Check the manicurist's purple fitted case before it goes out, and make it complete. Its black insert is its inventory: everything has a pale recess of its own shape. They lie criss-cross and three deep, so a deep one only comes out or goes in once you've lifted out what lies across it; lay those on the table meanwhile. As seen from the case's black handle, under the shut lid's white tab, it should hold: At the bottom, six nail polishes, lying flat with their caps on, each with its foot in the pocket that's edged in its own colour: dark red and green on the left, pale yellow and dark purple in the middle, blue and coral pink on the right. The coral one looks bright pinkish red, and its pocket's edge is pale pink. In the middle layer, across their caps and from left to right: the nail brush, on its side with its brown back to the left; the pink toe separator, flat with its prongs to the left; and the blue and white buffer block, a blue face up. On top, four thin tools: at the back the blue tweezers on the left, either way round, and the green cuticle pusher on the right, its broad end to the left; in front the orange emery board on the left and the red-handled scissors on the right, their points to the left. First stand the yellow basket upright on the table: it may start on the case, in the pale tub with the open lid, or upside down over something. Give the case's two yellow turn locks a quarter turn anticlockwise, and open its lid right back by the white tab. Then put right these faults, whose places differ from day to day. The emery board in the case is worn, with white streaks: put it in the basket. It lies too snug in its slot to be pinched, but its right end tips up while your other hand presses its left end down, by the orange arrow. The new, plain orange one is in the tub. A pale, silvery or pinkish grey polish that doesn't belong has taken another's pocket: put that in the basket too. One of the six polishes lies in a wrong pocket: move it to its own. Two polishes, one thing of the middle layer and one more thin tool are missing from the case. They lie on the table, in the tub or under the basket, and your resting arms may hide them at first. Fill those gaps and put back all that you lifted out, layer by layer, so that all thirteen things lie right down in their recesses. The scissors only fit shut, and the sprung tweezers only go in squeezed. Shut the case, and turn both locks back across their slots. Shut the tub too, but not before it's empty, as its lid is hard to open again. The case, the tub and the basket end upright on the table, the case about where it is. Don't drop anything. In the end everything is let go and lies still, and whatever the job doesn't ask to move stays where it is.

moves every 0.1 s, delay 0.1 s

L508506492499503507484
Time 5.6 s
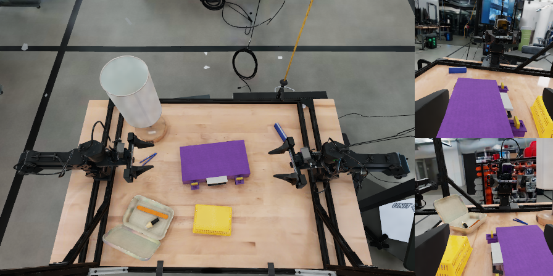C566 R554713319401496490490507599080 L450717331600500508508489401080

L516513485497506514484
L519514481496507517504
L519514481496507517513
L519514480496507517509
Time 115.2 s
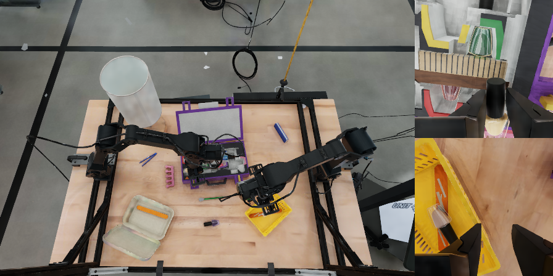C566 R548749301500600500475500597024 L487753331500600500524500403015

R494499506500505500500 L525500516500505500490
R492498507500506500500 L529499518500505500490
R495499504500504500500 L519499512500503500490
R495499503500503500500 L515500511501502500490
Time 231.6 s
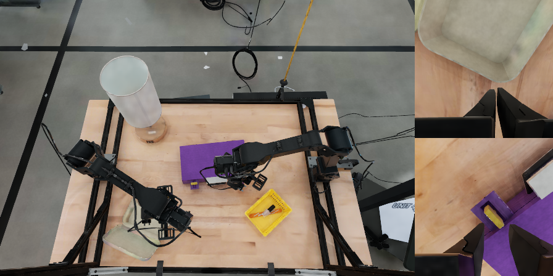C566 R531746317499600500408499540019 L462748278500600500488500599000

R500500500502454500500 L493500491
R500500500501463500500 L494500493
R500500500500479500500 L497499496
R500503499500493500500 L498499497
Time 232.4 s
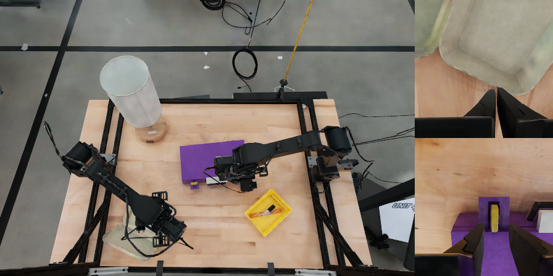C566 R531748317499600500401499489019 L459748274500600500488500599000

R500505500 L497500496
R500503500 L499500498
hold
hold
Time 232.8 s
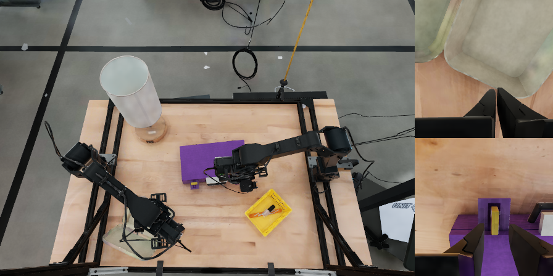C566 R531749317499600500401499489019 L458748273500600500488500599000

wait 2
R501504500
R500507500
R500508500
R500506500
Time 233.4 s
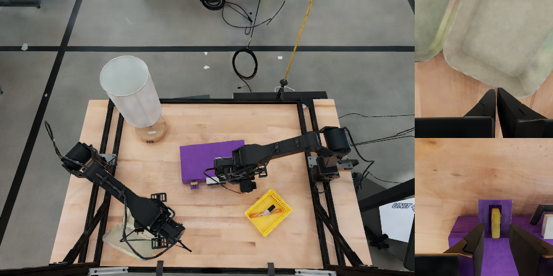C566 R531751317499600500401499489019 L458748273500600500488500599000

R500505500
R500505500
R500505500
R500505500
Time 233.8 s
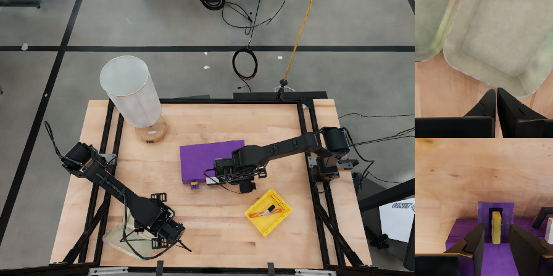C566 R531753317499600500401499489019 L458748273500600500488500599000

R500503500500500500494
R500501500500500500494
R500500500500500500490
R500500500500500500492
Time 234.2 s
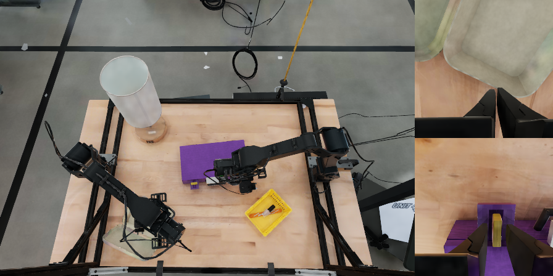C566 R531754317499600500401499489010 L458748273500600500488500599000

R500500500500500500494
R500500500500500500495
R500500500500500500495
R500500500500500500495
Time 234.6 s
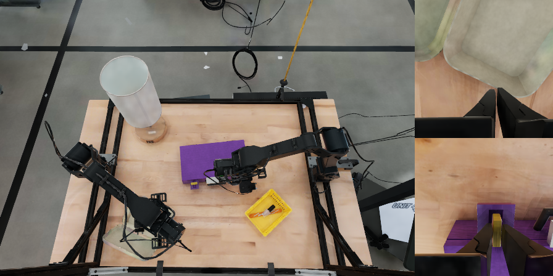C566 R531754317499600500401499489007 L458748273500600500488500599000

R500500500499523500504
R500500500498545500500
R500500499498557500500
R500500499498557499500
R500500500498557499500
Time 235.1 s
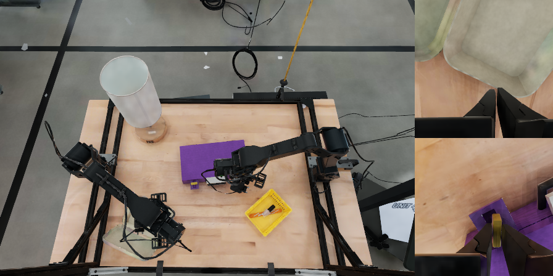C566 R531754317499600500422499563007 L458748273500600500488500599000

R500499500498557500500
R500499499498556500500
R500500500498556500500
R500500500499534500500
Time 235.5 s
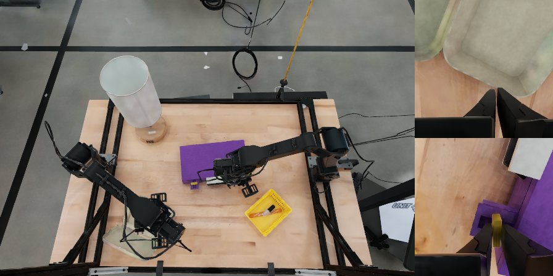C566 R530754317499600501480499598007 L458748273500600500488500599000

R500500500500511500500
hold
hold
hold
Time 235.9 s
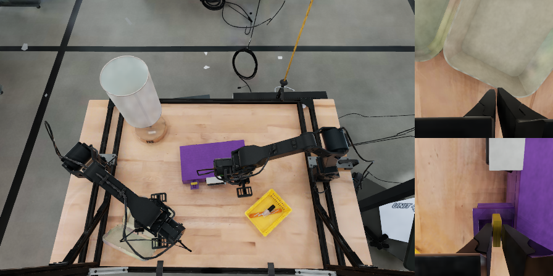C566 R530754317499600501490499599007 L458748273500600500488500599000

hold
R500500500500501500515
R500500500500501500515
R500500500500500500511
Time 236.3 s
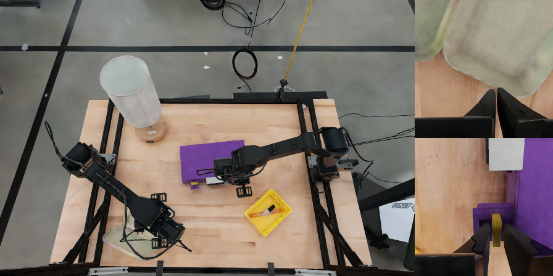C566 R530754317499600501491499600020 L458748273500600500488500599000

hold
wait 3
R500496500 L497485498
R500492500 L494471494
R500490500 L492463492
